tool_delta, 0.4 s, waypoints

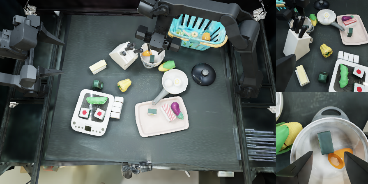R 74 683 377, -16 95 -27, -94 -6 33, 38. L -225 452 228, 76 64 7, 9 0 -100, 86. Camera 767, 0 96 27, 100 0 0

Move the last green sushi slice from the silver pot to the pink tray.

R491498550500500501501 L500500500
